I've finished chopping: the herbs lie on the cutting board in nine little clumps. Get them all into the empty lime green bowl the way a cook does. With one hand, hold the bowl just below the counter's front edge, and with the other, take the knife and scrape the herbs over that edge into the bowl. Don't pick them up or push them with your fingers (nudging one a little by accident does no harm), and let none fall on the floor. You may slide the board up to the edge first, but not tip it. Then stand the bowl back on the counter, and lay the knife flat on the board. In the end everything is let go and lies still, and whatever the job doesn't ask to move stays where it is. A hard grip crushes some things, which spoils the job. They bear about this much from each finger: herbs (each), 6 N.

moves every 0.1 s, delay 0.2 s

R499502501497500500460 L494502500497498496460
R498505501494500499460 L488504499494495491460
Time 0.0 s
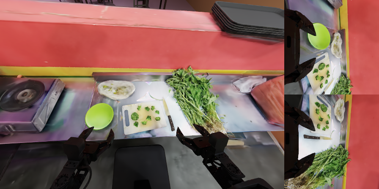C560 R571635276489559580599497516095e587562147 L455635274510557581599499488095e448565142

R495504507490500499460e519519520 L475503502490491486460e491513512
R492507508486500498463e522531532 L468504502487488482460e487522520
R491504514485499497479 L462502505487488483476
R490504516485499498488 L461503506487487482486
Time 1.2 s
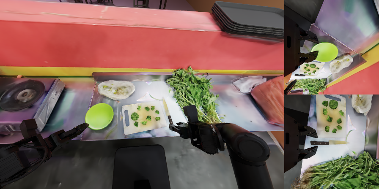C560 R561650277493595530599502515039e596589195 L423643274537578550561439550036e430587177

R511502508492500496500e521493532 L496505497496498496500e483489496
R507500507 L498503498e490492495
R501499503 L500503496
R501499502 L501502498
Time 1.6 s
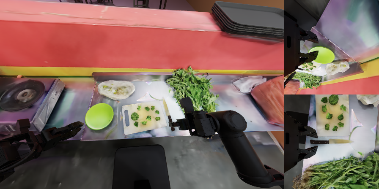C560 R563651278497598520599500515039e602589206 L420644273540579547556438555036e421583178

R501499502
R501499502
hold
hold
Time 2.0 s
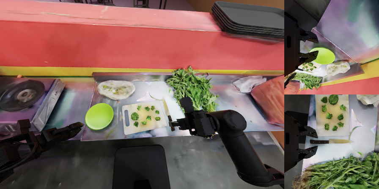C560 R563651279497598520599500515039e602589206 L421645273540579547556438555036e420582177

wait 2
R499507503 L503505504
R499514507 L506511507
R497519510e505498507 L510515511e497499502
R497522512e511495510 L511517513e494497501
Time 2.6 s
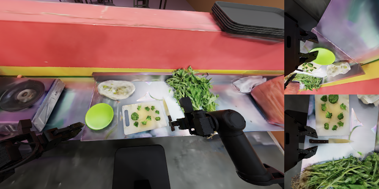C560 R564654280497598520599500515039e603588207 L421647273540579546557439556036e420582178

R502519509 L509516507
R501515507 L508512506
R499507505e508495506 L504505506
R499502502e509495504 L502501503e496497499
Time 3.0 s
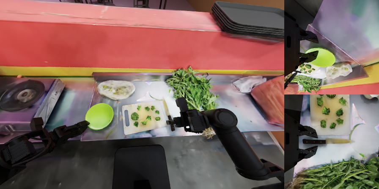C560 R563661284497598520599500515039e604588210 L425653277540579546557439555036e420583179

Le495496498
hold
hold
hold
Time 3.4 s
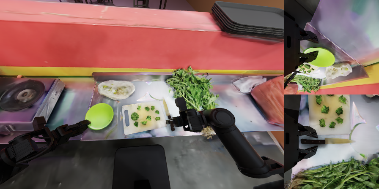C560 R563662284497598520599500515039e606587211 L425654278540579547556439555036e419582179

hold
R500500500500501500462 L500499500500500500464
R500499500500501500462 L500499500500500500464
R499499500500500500471e510494503 L500500500500500500473
R500500500500500500478e512493504 L499500500500500500492
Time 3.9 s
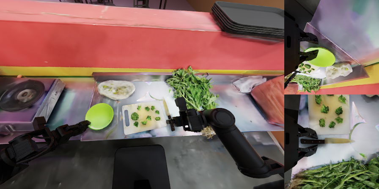C560 R563662284497598521599500514023e607586212 L426653278540579547556438555006e419582179

R502499499500499500478 Le493494497
R501498499500500500478 L499500499e492493496
R500489499 L501495498
R499480498 L502489500
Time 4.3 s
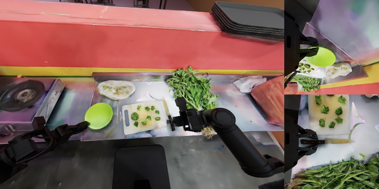C560 R563661285497598521599500515023e609585213 L425653278540579547556439555005e418581179

R499477500e518488507 L501486501
R500478501e521485510 L498486502
R503486502 L498491502
R501495501 L498496502
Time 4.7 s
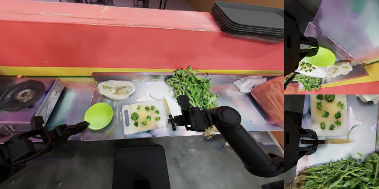C560 R563653284497598520599500514023e611583214 L426649277540579546556439555005e417580177

L499498501
L499498502
L499498502
L499498502
hold
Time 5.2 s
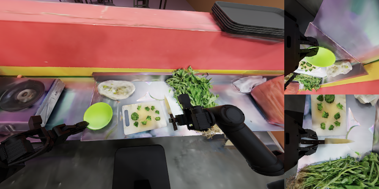C560 R563652284497598520599500515023e613582215 L426648278540579547556439555005e417580177

hold
hold
hold
hold
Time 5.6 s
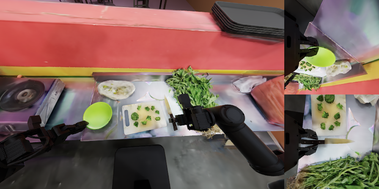C560 R563652284497598521599499516023e614581216 L426648278540579547556438555005e418579175

R500499505503495497490 L506500492500501500496
R501499510505490494490 L511500483
R501497517508483490490 L520501467500503501496
R501496522511478487490e509489525 L526501456500504501496
R499495525512476487490e512485527 L531501449499504500496
R503495525513475485490 L531501447499504501496e522478454
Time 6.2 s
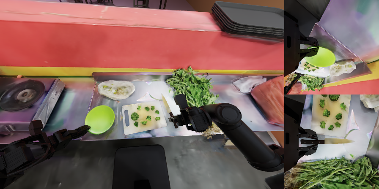C560 R563652290504595531593485535023e614580220 L433648267542579546559439552005e422577167

R502495525513475485490 L532501446499504501496e520470453
R500496523512475486490 L533502444499504501496
R501495524512475485490e513476527 L534503444499504500496
R502495523512475485490e513474528 L533502446499504500496e520459461
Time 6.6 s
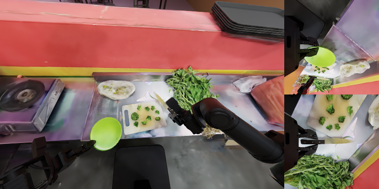C560 R564651300508586550570459559023e618574230 L446648247543579543563439548005e431568151

R503494525512475485490 L535507452498504501496e511457468
R502495524512476485490 L542514452497506500496
R501495524512476485490 L548521462499506499496
R502496523512475485490 L549527469499506499496e503486492
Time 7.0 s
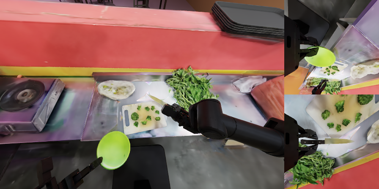C560 R564649309504575566536437569023e623565238 L460652228545580540567441544005e438557139

R503498522512477486490 L552528480499505498496e494497500
R505501520511479486490 L551531483499506498496
R505512510506488491490 L551531494499505498496
R505522502502497497490 L551530504500504499496
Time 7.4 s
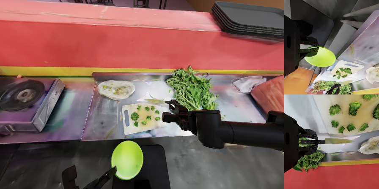C560 R563649318493563577499422563023e624559244 L478663219548580535571441539005e441555138

R501516494500498500490 L550530508501504499496e499530519
R501510485 L550531507500504498496e495531522
R505505479499496499490 L543528505500506499496
R505503475500494499490 L538522509500504500496
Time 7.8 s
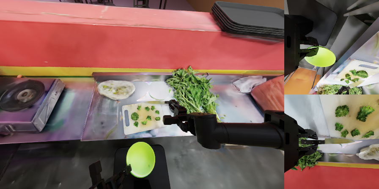C560 R565653317491562578495421562023e625557245 L497676219550580532572441535005e444564142

R507504472499494499490 L528512517
R506502474499495500490 L522504524e495520520
R506501475499495500490 L517499531e489520523
R506500477500494500490 L516499532
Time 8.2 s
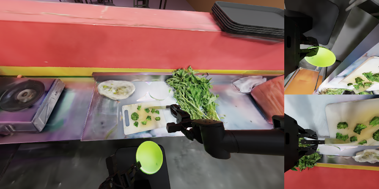C560 R566654307485562577489422561023e629555241 L509682225551580531573441534005e446574149

R505500477500494500490e511494484 L517497533
R506500477500495499490e510495484 L517497533
R505504475499496499490 L513497527e495515522
R504506477499497500490 L510497521e488512520
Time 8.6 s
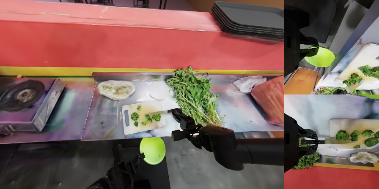C560 R567652300479561576484421559023e633552236 L515681236551581530574441533005e445580157

R502504487 L504501509
R501504492 L503500504
R500503495
R500503495
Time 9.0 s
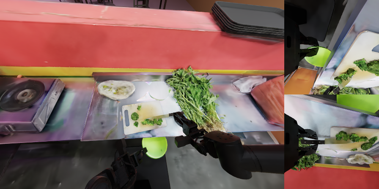C560 R568653296477561576483421559023e634551234 L517680241551580530573440533005e444584162

R500502496
R500502496
R500502497
R500501498
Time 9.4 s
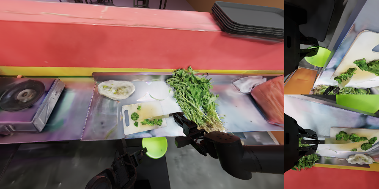C560 R568654295477562575483421559023e634551234 L517680241551580531573441533005e444584162

hold
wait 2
R500500492
R501500484
R501502471
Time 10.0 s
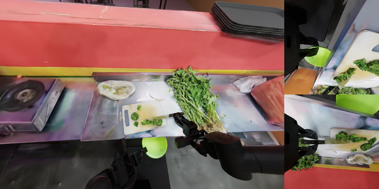C560 R568653293477561576483421559023e635551232 L517681241551580531573441533005e444584162

R502502464
R501503464
R502504469
R501506478
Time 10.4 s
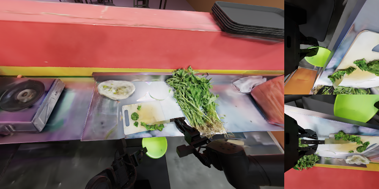C560 R569654282477561576483421559023e635552230 L517681241551580531573441533005e444584162

R501509484
R501507485
R501504483
R501502480
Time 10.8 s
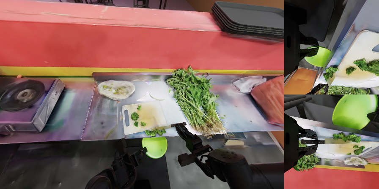C560 R569655275477561576483421559023e635553227 L517681241551580531573441533005e444584162

R500501478
R500501477
R501502477
R500502485e500504490
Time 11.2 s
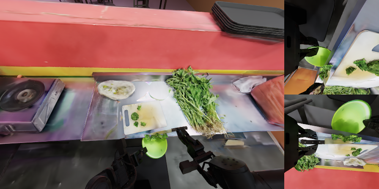C560 R569655268477561576483421559023e636554225 L517681241551580531573441533005e444584162

R500502493e500503493
R501501498
hold
hold
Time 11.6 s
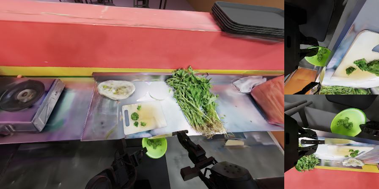C560 R569656264477562575483421559023e636555223 L517681241551580531574441533005e444584162

hold
R499489503 L494500500
R498478506 L487500499
R496470512 L478501500
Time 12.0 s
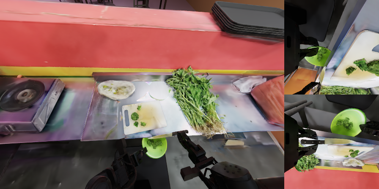C560 R569655263477563575483422560023e636554222 L517680241552580530573440533005e443583162

R496468516 L475501498e475494502
R489478528501501499490 L473501498e474493502
R483489539 L474501498
R469492557503500501490 L475500499
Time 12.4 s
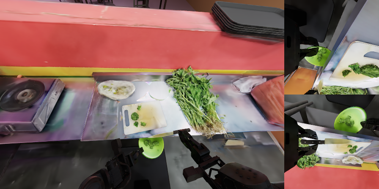C560 R568646267479564574482423562023e637551225 L509681241552580530573440533005e437582162

R464494567503500501490 L474500499
R460493575504501502490e474522534 L473500498
R459493576503501502490e471520534 L473500499
R460494574503501501490 L478501498
